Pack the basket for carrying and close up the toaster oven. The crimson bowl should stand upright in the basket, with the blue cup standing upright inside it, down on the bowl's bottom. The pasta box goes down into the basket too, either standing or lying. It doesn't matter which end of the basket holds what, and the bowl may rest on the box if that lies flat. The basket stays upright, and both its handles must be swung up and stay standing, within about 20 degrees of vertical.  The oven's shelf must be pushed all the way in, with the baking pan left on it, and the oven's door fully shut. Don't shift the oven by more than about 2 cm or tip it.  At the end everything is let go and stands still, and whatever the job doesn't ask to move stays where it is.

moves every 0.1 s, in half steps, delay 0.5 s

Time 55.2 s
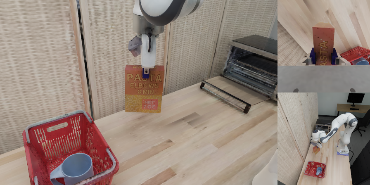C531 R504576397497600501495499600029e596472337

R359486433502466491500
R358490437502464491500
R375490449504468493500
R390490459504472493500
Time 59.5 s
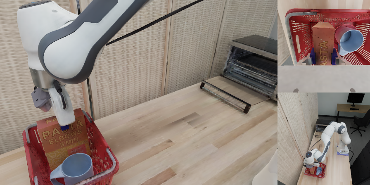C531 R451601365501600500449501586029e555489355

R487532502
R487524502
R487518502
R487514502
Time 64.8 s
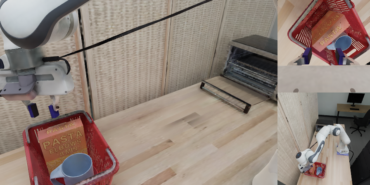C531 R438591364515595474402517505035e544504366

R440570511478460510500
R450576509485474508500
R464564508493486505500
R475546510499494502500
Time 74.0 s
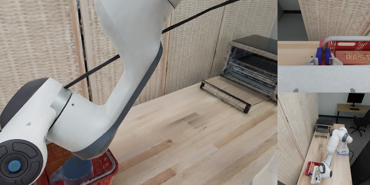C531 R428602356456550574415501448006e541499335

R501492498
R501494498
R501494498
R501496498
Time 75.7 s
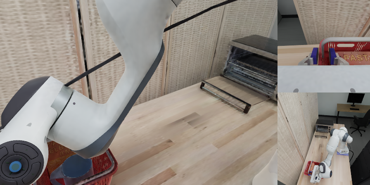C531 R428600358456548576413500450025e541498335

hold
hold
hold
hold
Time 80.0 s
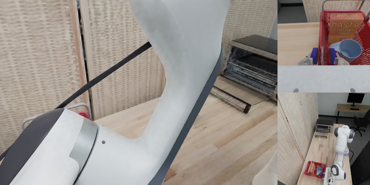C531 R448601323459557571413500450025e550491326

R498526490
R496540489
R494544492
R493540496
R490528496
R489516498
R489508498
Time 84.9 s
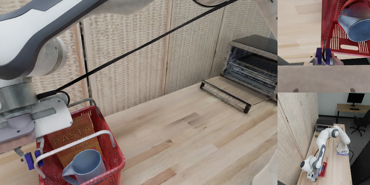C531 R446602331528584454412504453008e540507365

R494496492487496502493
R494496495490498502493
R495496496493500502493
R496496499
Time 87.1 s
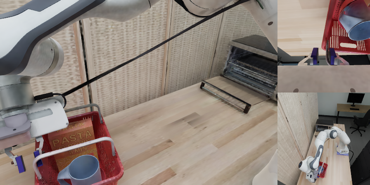C531 R444601329528581448413499451025e539510367

hold
hold
hold
R498500511503506503500
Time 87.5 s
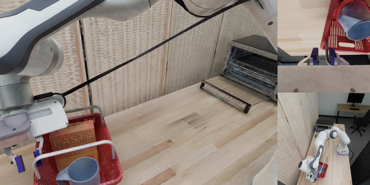C531 R444601329529581448413500451025e539510367

R494496522507514504500
R486494543516524509511
R480490562525534514511
R481492571543526521505
R486494573557516526500
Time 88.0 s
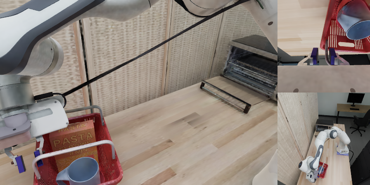C531 R444601330529581448412501452025e539510367

R494504559561506524500
R498510541560502523500
R502528525545500518500
R504544520532498515500
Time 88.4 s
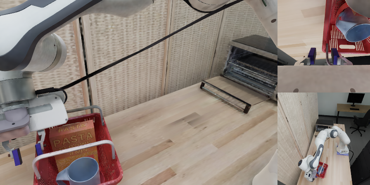C531 R441600337519586453407501463035e541506366

R505558515521498510500
R502566513515498508500
R499562507510500506500
R494556500508500507500
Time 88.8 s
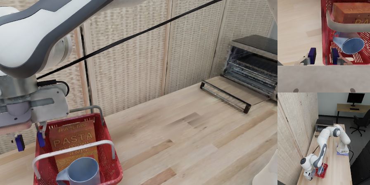C531 R439600344509597479406501466035e544500361

R491542498505498507500
R490530496505498507500
R491522498503498505500
R491518498
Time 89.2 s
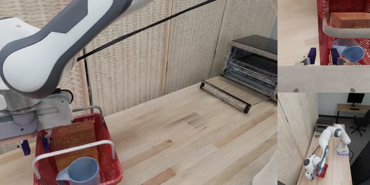C531 R440607346506599488406502466035e544499359

R493516496
R493516496
R493516496
R495512496
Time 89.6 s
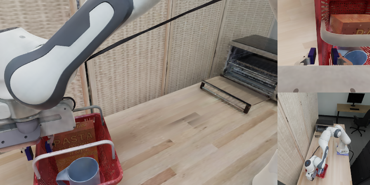C531 R440610347506599489406502467035e543500359

R497506497500500500471
R497502500500500500471
R497498500500500500485
R499498502500500500495
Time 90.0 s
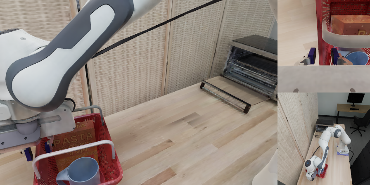C531 R440611346504599490406501466035e543501359

R499498502500500500495
R499498502500500500495
hold
hold
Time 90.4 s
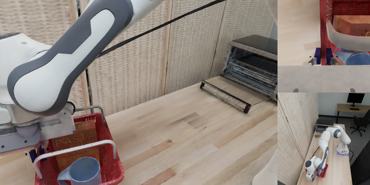C531 R439613346504599490406500466012e542501359

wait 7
R497492500
R496488499500498500490
R491488495500490500490
R487490491500484500490
R483492486498478499490
R479496482497472497490
R480498483498474496490
R483500486498476496490
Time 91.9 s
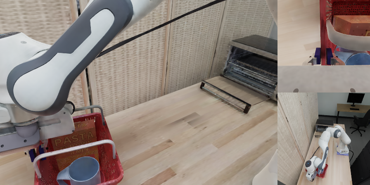C531 R438612346503600491406500465012e542502359

R486504488497482497490
R492508491497486497490
R495508493497490497490
R498508493498490499490
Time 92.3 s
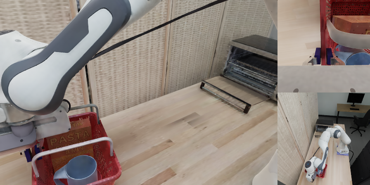C531 R436611345504600492410500456012e541503359

R498506493498490499490
R498506493498490499490
R500506494497492497490
R498506496497492497490
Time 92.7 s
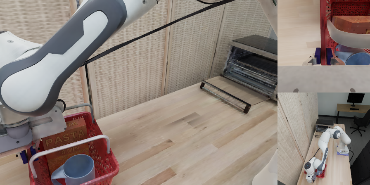C531 R435611344504600492411500454012e540504359

R498506496497494497490
R498504496
R500504497497498500523
R500502497497498500523
R500500497499500502516
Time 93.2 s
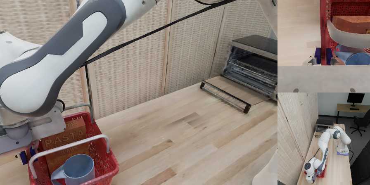C531 R435612344505600492413501451012e539505358

hold
R503496497
R503496497
R503496500
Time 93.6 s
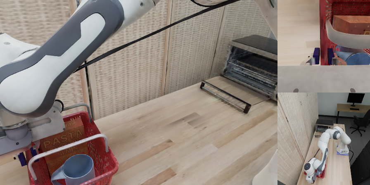C531 R434612344506599492414501449032e539506359

R503498500
R503498500
R503498500
R506498500
R506498500
R506498500
R506498500
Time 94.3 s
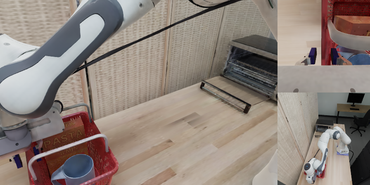C531 R434612343505599491414500449033e538506359

R506498500
R506498500
hold
hold
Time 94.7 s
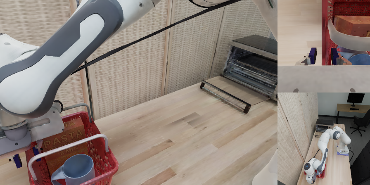C531 R434612343505599491414500450033e538506359

hold
hold
hold
hold
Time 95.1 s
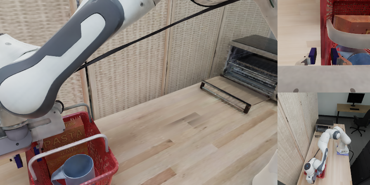C531 R435612343505599491414500450033e539505359

R497484500
R497466500
R497420500
R502380501
R530358518502504494500
R555350537505508491500
R596388566509518487500
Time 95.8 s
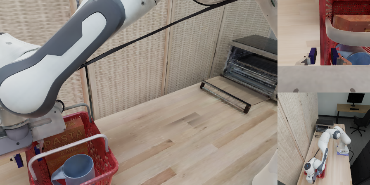C531 R434611343505599491413499450033e540504358

R632428583513524482500
R656462595516528482500
R667478598517530480500
R669484598516530482500
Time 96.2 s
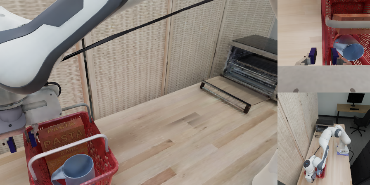C531 R435593344504600491412499453033e546497357

R671486596517528483500
R669494595520532486500
R666500592525534487500
R660510590525534490500
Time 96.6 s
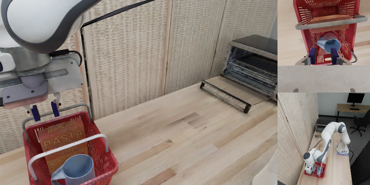C531 R456584360511599496406509467033e561485354

R653516592525532493500
R651520595525530493500
R648522598528528492500
R645522598528528492500
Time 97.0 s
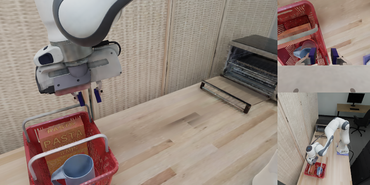C531 R478585373519598502403519482033e572479350

R643520598528528492500
R643520598528526492500
R640520598526526491500
R638520600525526493500
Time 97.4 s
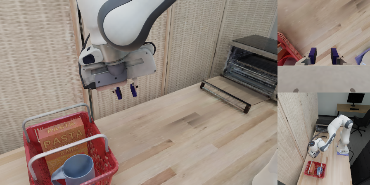C531 R501589387525596507403525502033e582475344

R636520600525526493500
R636520600525526493500
R634522602526528491500
R633522603528526492500
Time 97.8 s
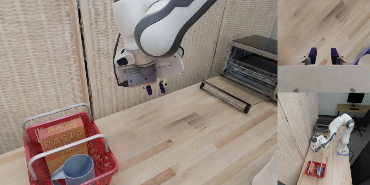C531 R524594402532594514407529521033e588473342

R632524605528524495500
R632528608530522497500
R632532608530522497500
R632536610530524497500
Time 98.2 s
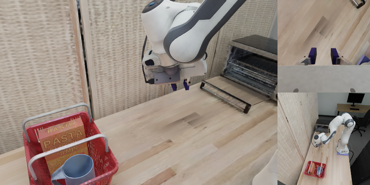C531 R547599416539590518413530539033e592473343

R631538612528524498500
R630538616528524498500
R630538622528524495500
R632538629528522495500
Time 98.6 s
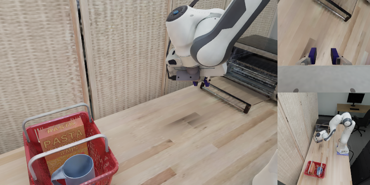C531 R570602430545586526420525555033e594473347

R634540633529522494500
R635542634529522494467
R635544634529522494467
R622542625528520495482
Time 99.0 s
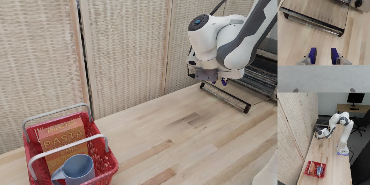C531 R592607442549581531429517569033e596475356

R610538617525518495500
R598534607517510496500
R589528602511502496500
R586524596507498495500
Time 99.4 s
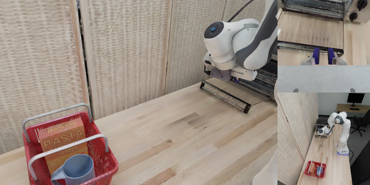C531 R613611456556576534440508580000e599479369

R587520592504496495500
R573516580504494495500
R558514570502492494500
R536512556501490493500
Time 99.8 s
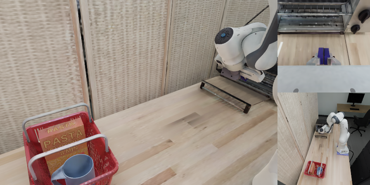C531 R630616469559573535448501586000e602485380

R520508544500490494500
R512506537500490494500
R511502533500492494500
R512500532500492494500
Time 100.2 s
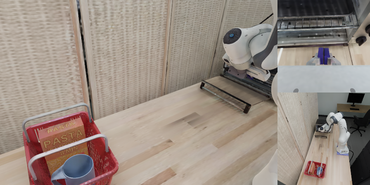C531 R639617475559572535450499586000e604488386

R511500530500492494500
R512502526500492494500
R508504518498494496500
R505504510
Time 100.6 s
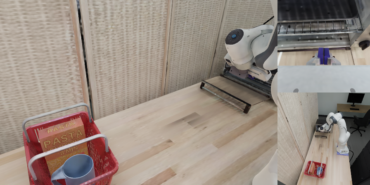C531 R640618477559572536449499586000e605490388

R500502503
hold
R497496497
R497496497
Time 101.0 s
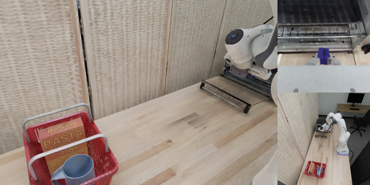C531 R641618480560571538447500585000e605491389

R497496497
R497496497
R497496497
R497496497
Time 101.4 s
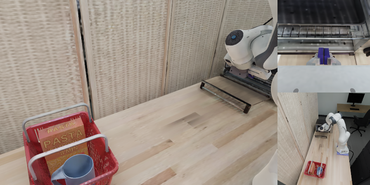C531 R641618481559571538446500584000e605492390

R498496496
R500496497
R500496497
R500496497
R501496496
R501498496
R500500494
R500500494
R501500496
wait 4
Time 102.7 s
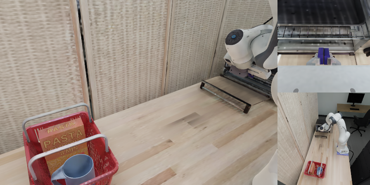C531 R641618481559571538446500584000e605492390

hold
R509500508
R521502516
R533502523
R539502531
R538506536
R535512536
R531518535
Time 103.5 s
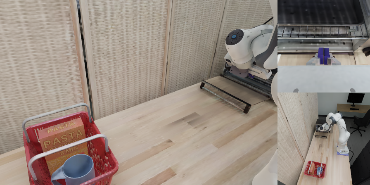C531 R642618480560571538446501584000e605491389

R528520532
R520520528
R516520524
R510520522
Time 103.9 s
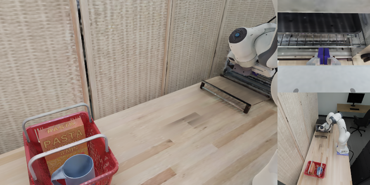C531 R647616483561570538446501584000e606492390

R510522519
R510522519
R510522516
R500500500500500500500
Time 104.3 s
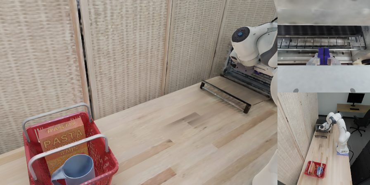C531 R650616484560570538446501584000e607493391

hold
hold
hold
R487500491
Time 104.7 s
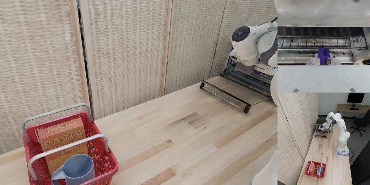C531 R649615485560570538446500584000e607493391

R472500481
R432498456
R394496433
R360494411
R344490395
R342498386504506498500
R349506381504506498500
R365516387504506498500
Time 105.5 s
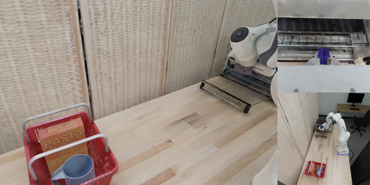C531 R644618483559572538445501583000e605492390

R380522395505506497500
R411536417505506497500
R436548436507506495500
R466562460504506495500
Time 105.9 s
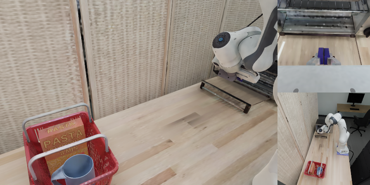C531 R619621470558572538444501583000e598488385

R484574476504504495500
R504564495507504495500
R515548513507502495500
R521526524508500497500
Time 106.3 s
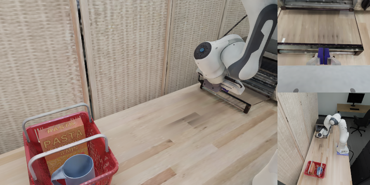C531 R602627457557573538444501583000e592488384

R526508528508500497500
R520498523508500497500
R511496515507500498500
R503496508507500498500
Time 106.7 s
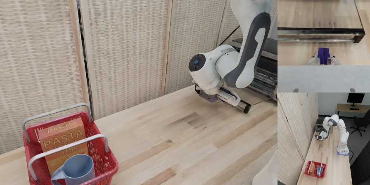C531 R601637453559573535446502584000e589492389

R500496506506498500500
R500496506506498500500
R500496506506498500500
R500496503
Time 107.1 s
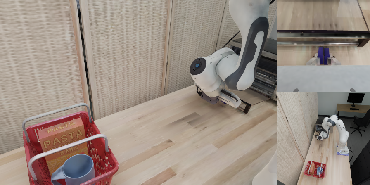C531 R604639456560572536447502585000e589494392

hold
hold
R507498504
R515498508
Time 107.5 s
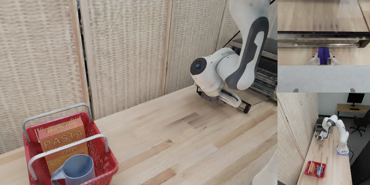C531 R604639457559572537446502584000e589494392

R518498510
R519498511
R516500512
R515502510
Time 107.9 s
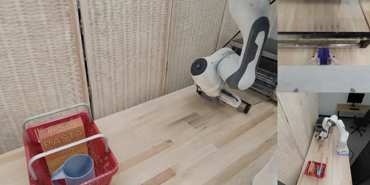C531 R604639457559571538446500584000e589494392

R515504510
R512504511
R509504508
R505504507
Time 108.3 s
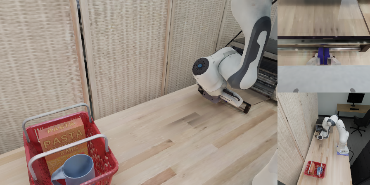C531 R607638459560570538446500584000e590495392

R505504507
R505504507
R505504507
R505504507
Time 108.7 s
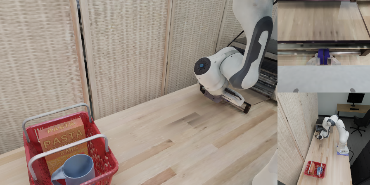C531 R609638459560570538446500584000e591495392

R505504507
R506504505
R506504505
R506490505497500503500
R506478505496500505500
R506460505493500508500
R507444504493500508500
R509422505488500514500
R512406505487500518500
R517394505485500524500
